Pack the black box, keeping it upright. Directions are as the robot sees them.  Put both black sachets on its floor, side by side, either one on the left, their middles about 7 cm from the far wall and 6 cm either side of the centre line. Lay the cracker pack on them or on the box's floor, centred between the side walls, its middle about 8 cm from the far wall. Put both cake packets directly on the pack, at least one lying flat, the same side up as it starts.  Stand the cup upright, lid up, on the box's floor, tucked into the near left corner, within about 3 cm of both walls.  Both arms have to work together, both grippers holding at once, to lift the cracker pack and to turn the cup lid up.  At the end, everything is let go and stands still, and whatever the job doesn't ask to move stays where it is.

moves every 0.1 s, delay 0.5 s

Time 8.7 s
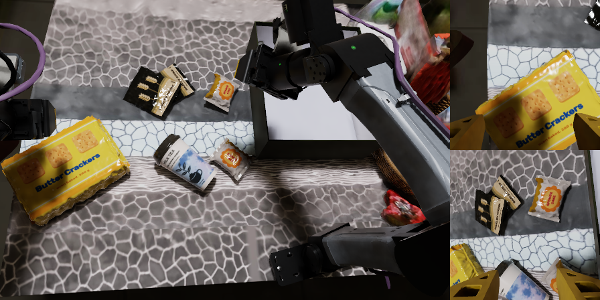C567 R527629340460582542589545496039 L430637318497590543599497514063

R464512505493503513500 L522502535508500500500
R465509505493503513500 L522503535508500500500
R464505506493503514500 L522504535508500499500
R459506508492503515500 L526508539508501499500
R465503507494502513500 L522507533507501499500
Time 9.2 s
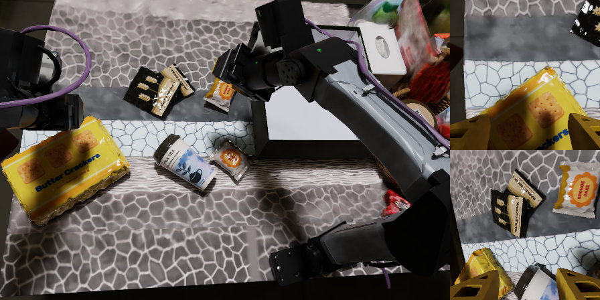C567 R516635343452579538581557486039 L439644327498590544599497510056

R469495507497501512500 L523508533506501500500
R473487508499500511500 L524507534507501500500
R472485509500500511500 L529509539508501499500
R475487508500499509500 L523508531506501499500
R483490504500499507500 L523509531506501499500
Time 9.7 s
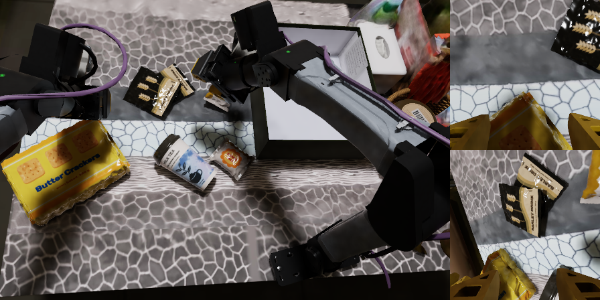C567 R506642345445577533573563474039 L449651337500588547600497506056

R490490500500499505500 L524509533506501499500
R494490499500499504500 L529511538507501499500
R494490499501499503500 L525510531506501499500
R494491498501498503500 L523511528505501499500
R494491499501498503500 L520508527505501499500
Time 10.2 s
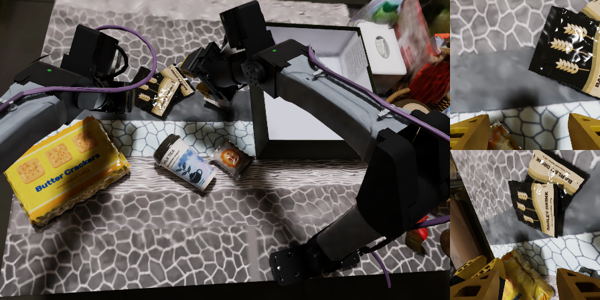C567 R500642348440574532567568469039 L459659347502587549600497501056

R494490499501498503500 L520506529506500499500
R494491499501498503500 L519507525505501499500
R494490499501498503500 L516506519504500499500
R494490499501498503500 L513505517504500499500
R494490499501498503500 L511503516504500499500
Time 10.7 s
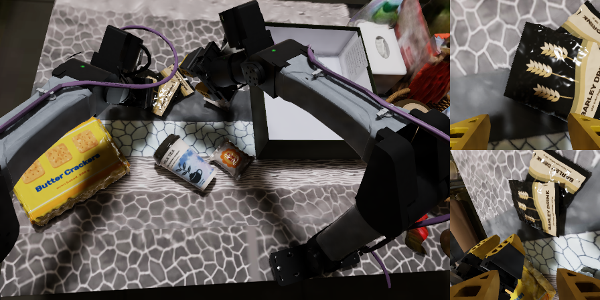C567 R500642348440573532566568468039 L468665356505586551600496497056

R494490499501498503500 L511503515503500499500
R494491499501498503500 L511503514503500500500
R494491499501499503500 L510503511
R495491500 L505501506
R495491500 L500498503
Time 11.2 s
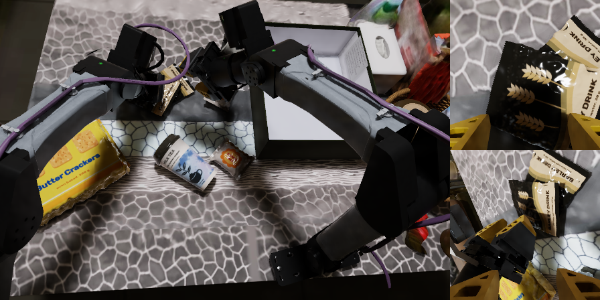C567 R500642348440573532566568468039 L473669361506585552600495496056

R495491500 L498497503501499500500
R495491500502499502500 L498497503
R495491500502499502500 L498497502
R495491500502499502500 L499497502
R495491500502499502500 L499497502
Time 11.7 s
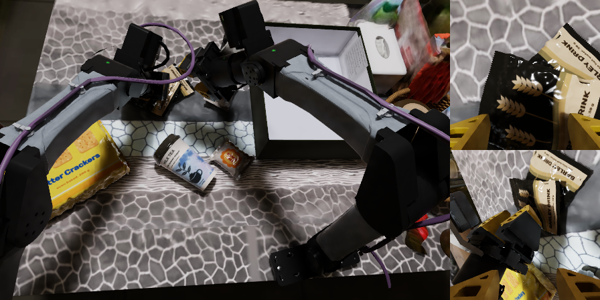C567 R500642348439573531566568468039 L475670363507584553600495495056

R495491500502499502500 L499497502
R496491500502499502500 L499497502
R496492500 L499497502
R498494500 L499497502
R498494501 L499497502
R499494501 L499497502
R499494501 L500497502
R499495501 L500497502
R499495501 L500497502
R499495501 L499497502
R499495501 L499497502
R499495501 L500497502
R499495501 L500497502
R499495501 L500497502
R499495501 L501511502501498501500
R499496500 L501525502
R499496500 L503535503502497501500
R500496500 L504544502502497501500
R500497500 L504546501
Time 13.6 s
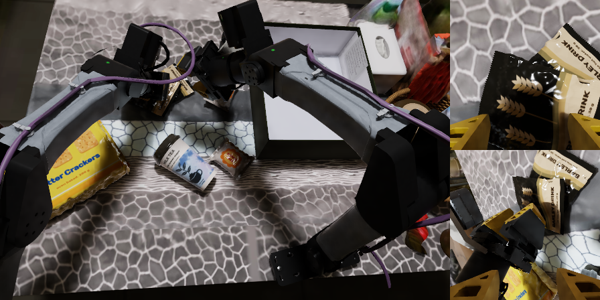C567 R499641347438572531565569469039 L475670363507584553600495495056

R500497500 L505541500
R500497500 L500544498
R500497500 L496553495496499501500
R500497500 L483551491492499502500
R500497500 L469550486487499503500
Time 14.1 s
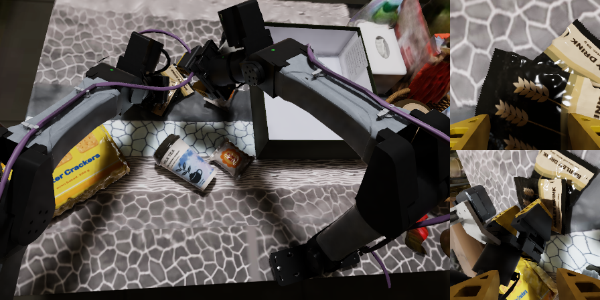C567 R499641347438572531565569469039 L475675365505583556600496497056

R500498500 L459545481483500503500
L447539479481500504500
L439537477480500505500
L441532474481501506500
L448530470481503506500
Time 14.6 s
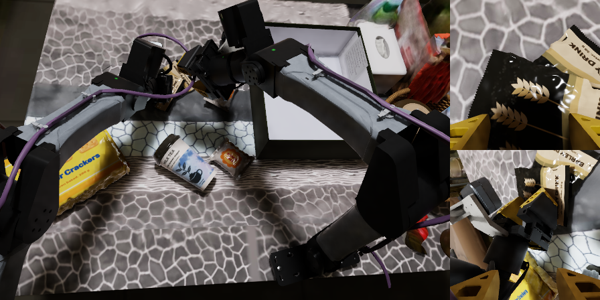C567 R499640347438572531565569469039 L477676368508578563600492497056

L453528469481504505500
L455526470482504504500
L453526470482504504500
L452522472483503504500
L452519474484503503500
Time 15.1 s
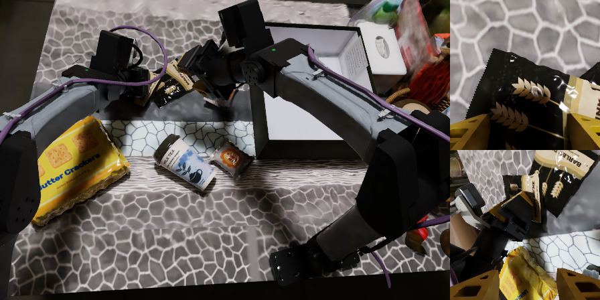C567 R499640347438572531565570470039 L459679371507581558600491502056

L459517476485503503500
L465515478486503503500
L477506479488503503500
L487497481489503503500
L493483482491503502500
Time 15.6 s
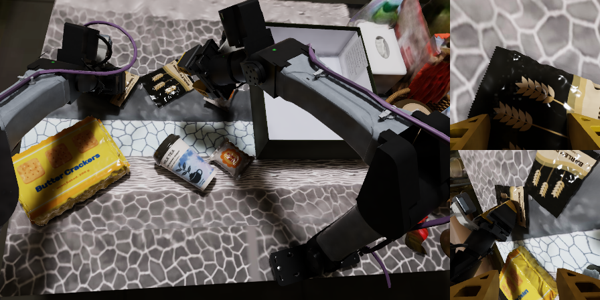C567 R499640347438572532565570470039 L446679370507584554600492501056

L496468483492503502500
L496467486495502501500
R490504504 L497462491497502501500
R480508507502499501500 L497460493
R468517509 L496465498502504500476
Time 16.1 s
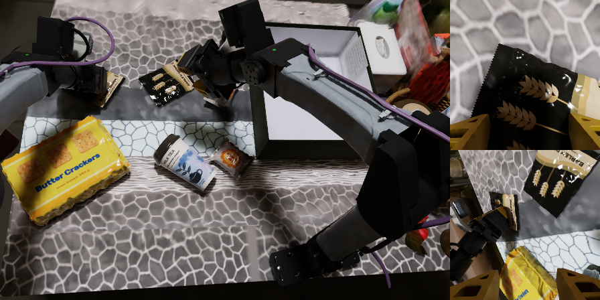C567 R499640347438572532565570470039 L436679368505588548600494501056

R463532510 L495473500503506500476
R466542510497502496500 L495479501503507499487
R468544511497504495500 L493485504504511499477
R469540514499505496500 L494488507505515498477
R467540515500505496500 L495491510506518497488
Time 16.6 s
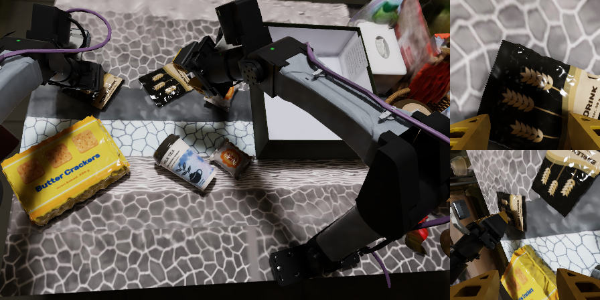C567 R495637348435569533563572473039 L436674366505590543600494501050

R479534513500505496500 L499491510506515497500
R479537513500505496500 L500494511507516496492
R477538513500505496500 L501498511507518496493
R469542514500505496500 L500502512507521496500
R478540510499504495500 L500503510506517497500
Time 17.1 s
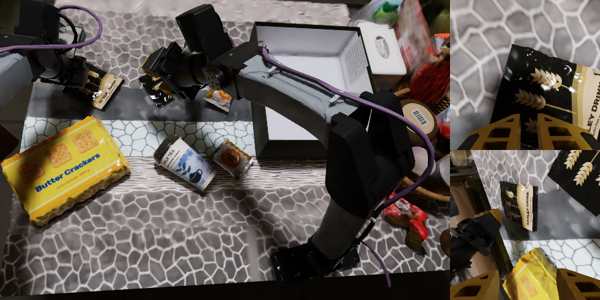C567 R480645348433568529563573474039 L433672366507590543600495493008

R480540509499504495500 L500505510507517497500
R483538511499505495500 L502505509507517497500
R481538513500505495500 L502505509507517497500
R484540509499504495500 L501506507506515497500
R491538506499504494500 L501506506504512497500
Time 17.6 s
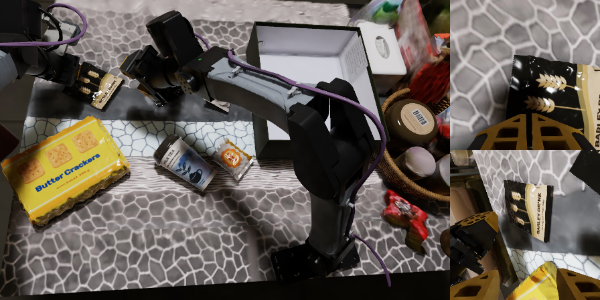C567 R467652351433568530562574474039 L431671369516587546597494477000

R494536507499504494500 L503504506505511497500
R496533508499505495500 L504503506505510497500
R496533508499504495500 L503503506504509497500
R497535506499504494500 L502505505504509497500
R499534506499504494500 L502505505503507497500
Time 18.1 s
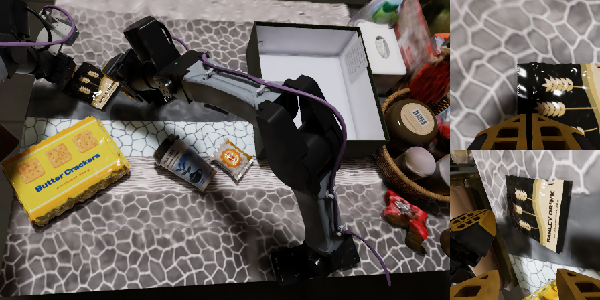C567 R457658352432567530562574474039 L429671370524584548593494463000

R504532504499504493500 L504504502502506497500
R509529504498504493500 L506503499501506497500
R512528504498504493500 L507501497500505497500
R511528503498504493500 L507502497500505497500
R511528503498504493500 L507502497500505497500
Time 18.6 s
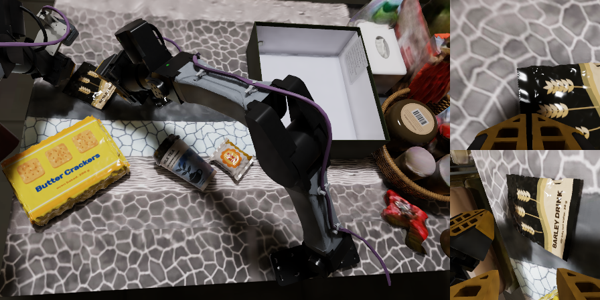C567 R454660353432567530561574474039 L429670371528583549590495457000

R511528503498504493500 L506502498500504497500
R511528503498504493500 L506502498500504497500
R512528504498504493500 L506502498500504497500
R511527503497503493500 L506502498500504497500
R510527501497502494500 L506502498500504497500
R509525500497502494500 L505502498500504498500
R509524500497502494500 L504503498500503499500
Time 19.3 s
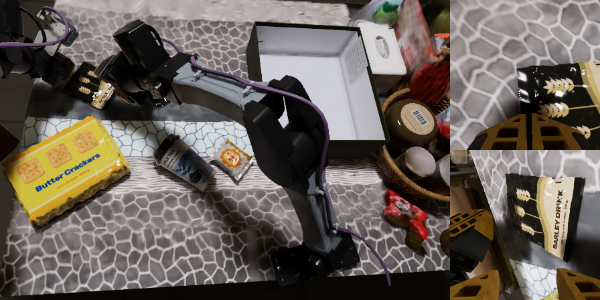C567 R454660353432567531562574473039 L429670371529583549590495456000

R509524500497502494500 L502503498
R509524500497502495500 L501503498
R509524500497501495500 L501504498
R509524499497501495500 L501503498
R509524499497501495500 L501504498
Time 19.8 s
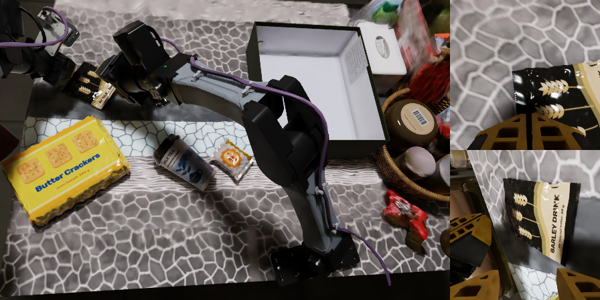C567 R454661354434568532562574473039 L431670371531582548588494453000

R509524499497501495500 L501503498
R509524500497501495500 L500503498
R508523500497501495500 L501504498
R508521500497501495500 L501503498
R507518499497501496500 L500504498
R507516500498501496500 L501504498
R507516500498501496500 L500504498
R507516500498501496500 L501504498
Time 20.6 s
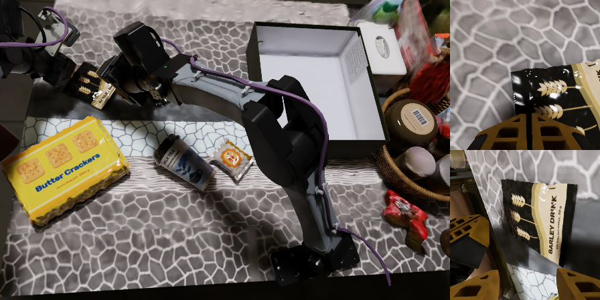C567 R454662354434568532562573473039 L431670371532582548588494453000

R507516500498501496500 L501503498
R507516500498501496500 L500504498
R506515499498501496500 L500503498
R505512499498501497500 L501503498
R503507499 L501503498
R503503499 L500504498
R502502499 L500504498
R502502499 L501503498
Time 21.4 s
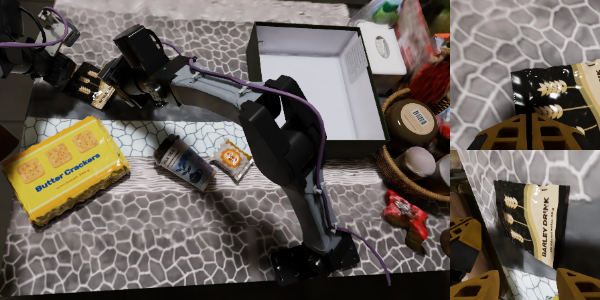C567 R455664354435570532564572472039 L431670371532582548588494453000

R502502499 L501503498
R502502499 L501504498
R502502499 L500503498
R502502499 L500503498
R502502499 L501504498
R502502499 L501504498
R502501499 L500503498
L501504498
L501504498
L500504498
L500504498
R499509504 L501511498
R499518510500499501500 L502519498499500499500
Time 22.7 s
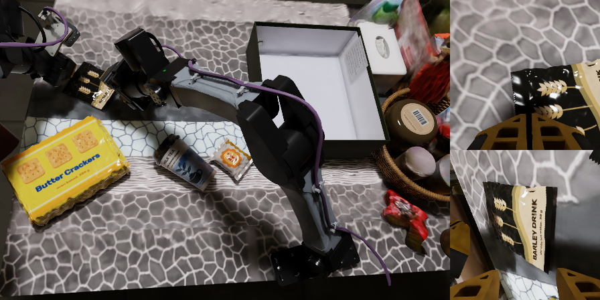C567 R456667353437571531565570470039 L431670371532582548588494453000

R500525510 L503529498499501498500
R500524511501498502500 L505534500
R499516508502498503500 L505532501501501497500
R497513505502497503500 L504528501
R497518501502497502500 L502510503502500498500
R499523500501497502500 L501494507504500499500
R501527498500497500500 L500493506503500500500
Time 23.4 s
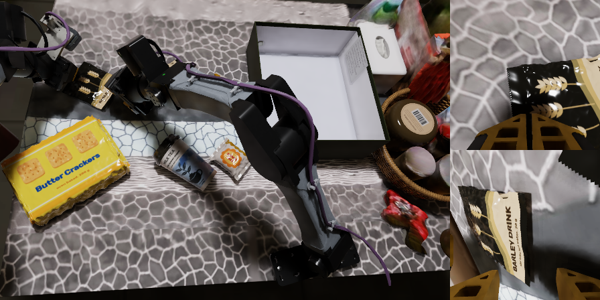C567 R458676354440575529567566467039 L431674370533582548588493452000

R502531497498497499500 L500494504
R502526496498497498500 L500494504
R502521495498497498500 L500494504
R502518494498497497500 L500494504
R501516494498497497500 L500494504
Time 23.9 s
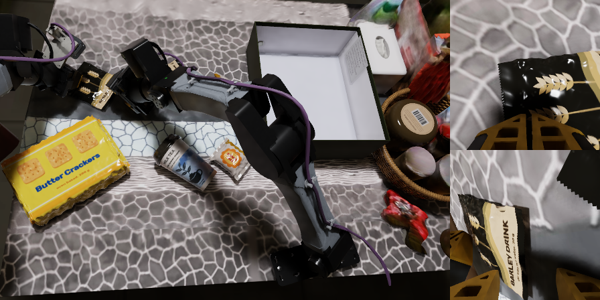C567 R456676356437571532564570470038 L432679370534581548587492451000

R501513494498497497500 L500494504
R502510495498497497500 L500494504
R502507495498497497500 L500494504
R502504495498497497500 L500495503
R501505494498497497500 L500495503
R502505495498497497500 L500495503
R502504495498497497500 L500495503
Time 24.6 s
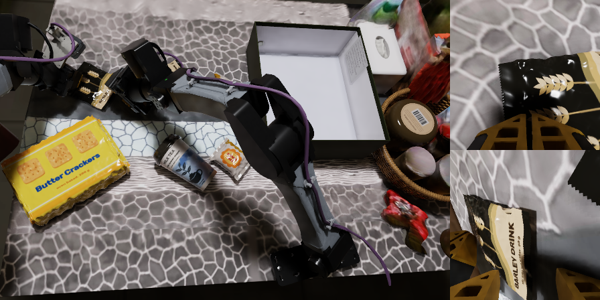C567 R456676356436569533563572471038 L432679370534581548587492451000

R502505495498497497500 L500495503
R502505495498497497500 L500495503
R502505495498497497500 L500496502
R502505495498497497500 L500496502
R502505495498497497500 L500496502
R502504495498497497500 L500497502
R501504495498498498500 L500496502
R501504495498498498500 L500497502
R501504496 L500497501
R501504496 L500497501
R500503497 L500497501
R500503497 L500497501
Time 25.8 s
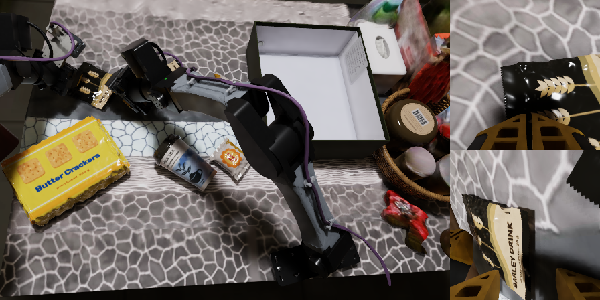C567 R456676356436570532564571472038 L432678371534580549587493451000

R501503497 L500497501
R501504497 L500497501
R500504497 L500497501
R501504497 L500497501
R500504497 L500497501
R501504497 L500498501
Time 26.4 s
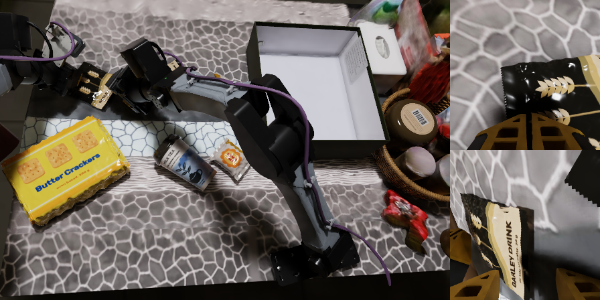C567 R456676356437571532565571472038 L432678371534580549587493451000

R497508498 L500503501501499500505
R494511500 L500509501
R490511502 L500515497498499500500
R488511503 L499524490494499500500
R487511503 L499531484490499500500
R486511502 L499536480488498500500
R486510501499499501500 L499536481488499500500
R486510500500499503500 L499536481489499500500
R486507499502499508500 L500532483490499500500
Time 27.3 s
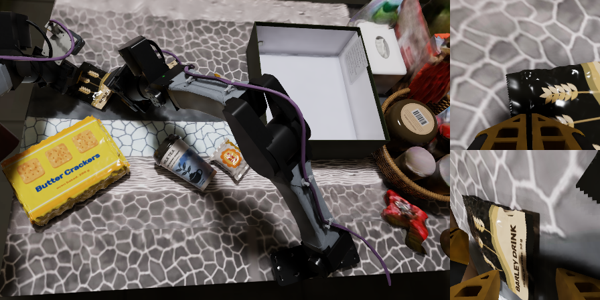C567 R454676357437571531565571472038 L432677372534579551587495451000

R483504499505499513500 L500530484491499500500
R481502500506499517500 L500529485491499500500
R481500500507499518500 L499529485491499500500
R500500500500500500500 L500500500500500500500
R500500500500500500500
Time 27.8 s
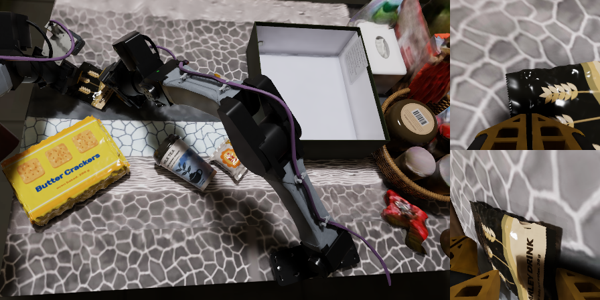C567 R451676360436570532564572472038 L432677372534579551587494451000

R502502499499500497500
hold
hold
hold
L500500500
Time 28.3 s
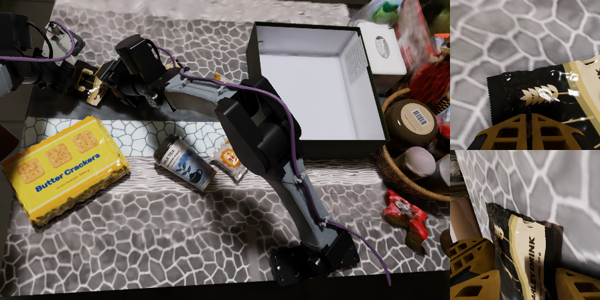C567 R449675362430561536556579476038 L432678372534579551587494451000

hold
hold
hold
hold
hold
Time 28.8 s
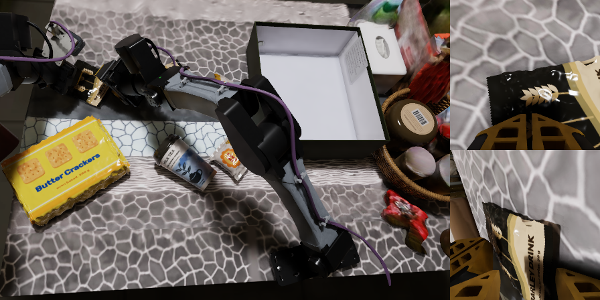C567 R449675362430562536557578475038 L432678372534579551587494451000

L500502499
L500502499
L500502499
L500502498
L500502498
L500503498
L500503498
L500503498
L500503498
L500503498
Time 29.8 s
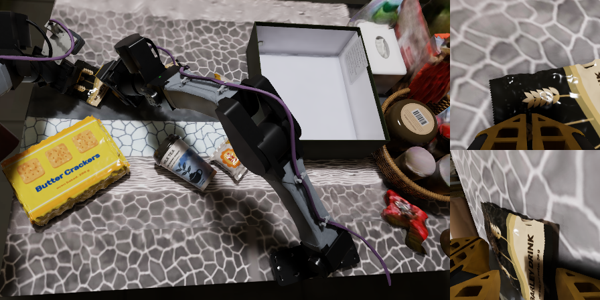C567 R449675361431563535558578475038 L432677372534579551587494451000

L500503498
L500503498
L500503498
L500503498
L500503498
L500503498
L500503498
L500503498
L500502498
L500502499
L500502499
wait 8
R502493496499499498500 L499493500
R504485493498499496500 L499485501501500500500
R506486488496498494500 L493480503502499499500
R508485484494497492500 L487475505504498498500
R507498485494497494500 L484487506504497498500
R506510486495498495500 L483499505503496497500
R504509488496498498500 L488500505503497498500
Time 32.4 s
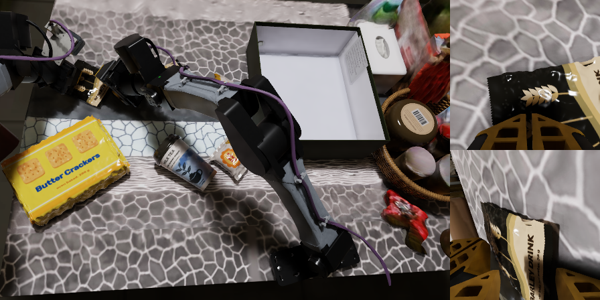C567 R449675361431563535559577475038 L432677372534580550587494451000

R505518488495498497500 L495506504503499498500
R506526487495498497500 L499511504
R507531486494498496500 L499514503
R507524488495498497500 L501510502
R506516490495499497500 L502503502
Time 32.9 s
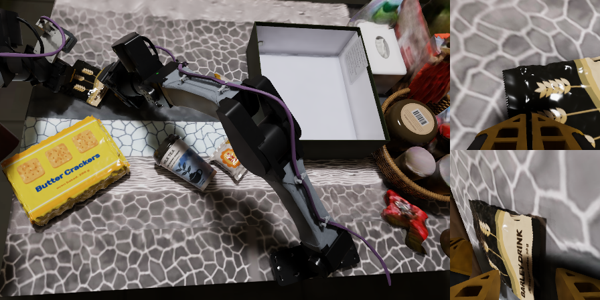C567 R451676360435569533564573474038 L428676372533579551588493454000

R506513490495499497500 L502501502
R506511490495499497500 L502501502
R506508490495499497500 L502501502
R506504490495499498500 L501501502
R506504490496499498500 L501501502
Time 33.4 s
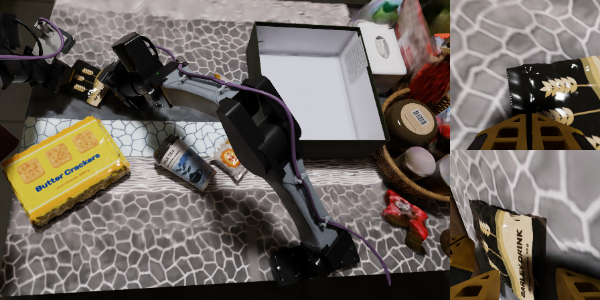C567 R451676360435569533564573474038 L427677373534579552588493454000

R505504490496499498500 L501501502
R506504490496499498500 L501501502
R506504490496499498500 L502501502
R506504490496499498500 L502501502
R506504490496499498500 L501500502
R506504490496499498500 L501499502
R505504491496499498500
R504504492496499498500
R503504493496499498500
R502504493496499499500
R503504493496499498500
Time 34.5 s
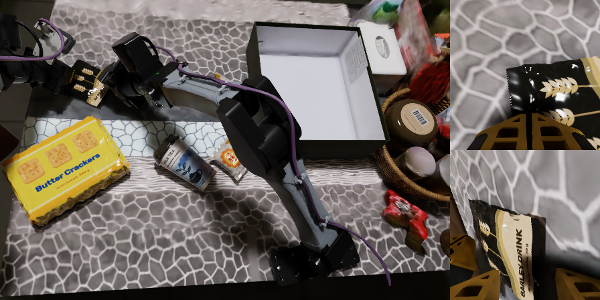C567 R451676360435569533564572474038 L427677373534578553588493454000

R503504493496499498500
R503504493496499499500
R502504493496499499500
R502504493496499498500
R502504493496499498500
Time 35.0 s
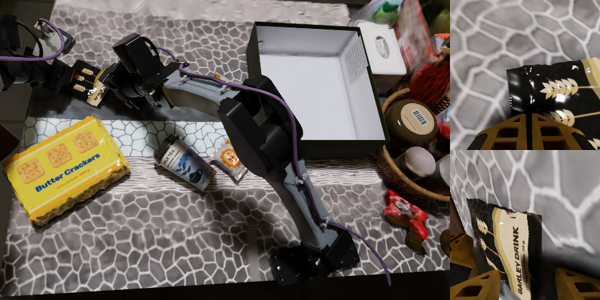C567 R451676359436569533564572474038 L427677373534578553588493454000

R502504493496499499500
R502503493496499499500
R500506493496499499500 L500505500
R498508492496499499500 L500511500
R496509493497499499500 L499517496497500501500
R493510494497499500500 L499523492494499501500
R490510496498499502500 L499527489492499501500
R488509497499499504500 L498530486490499501500
R485509498500499507500 L497527487491499501500
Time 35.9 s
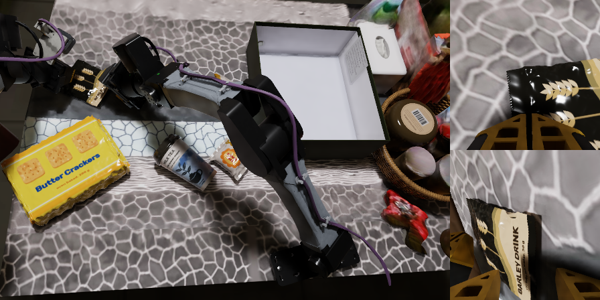C567 R451676359436569533564572473038 L427678373534577553588493454000

R483509499501499509500 L498525488491499501500
R480508500502499512500 L499522489492499501500
R480507500503498513500 L499519491494499501500
R480507501503498514500 L498520491493499501500
R480506501503498514500 L498520491493499501500
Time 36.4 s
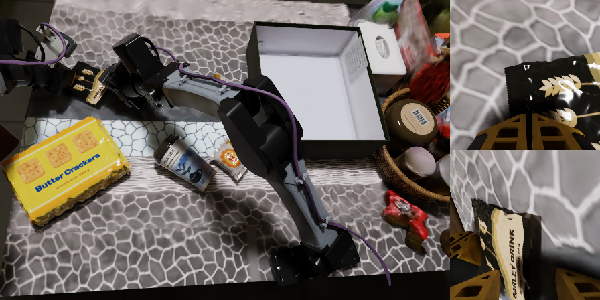C567 R451676359436569533564572473038 L428680372534578552588492454000

R481505501503498514500 L498519491493499501500
R481504501503498514500 L498519491493499501500
R481504500502497513500 L498520491493499501500
R479504501502497511500 L498519491493499501500
R478503501501497510500 L498520491493499501500
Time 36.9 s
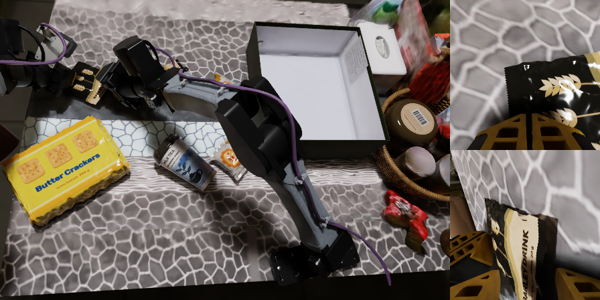C567 R449675360431562536558578476038 L428680372534578552588492454000

R477503501501497508500 L498520491493499501500
R476503501500496506500 L498520490493499501500
R476503501500496504500 L498520490493499501500
R477502500499496503500 L499520490493499501500
R480501499499497503500 L499521489492499501500
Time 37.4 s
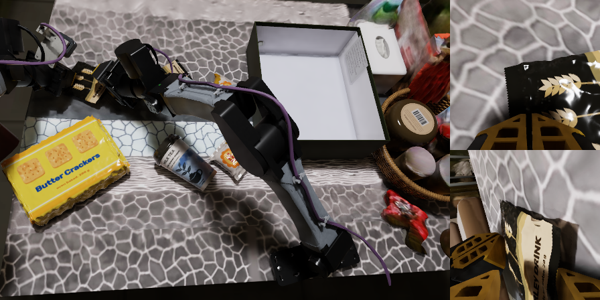C567 R446674362426555539550584479038 L427680372534578553588492454000

R483500498500497503500 L499521489492499501500
R485499497500497504500 L498521489492499501500
R488501496501497504495 L498521489492499501500
R490503495501497504495 L498521489492499501500
R491504494501497505490 L498521489492499501500
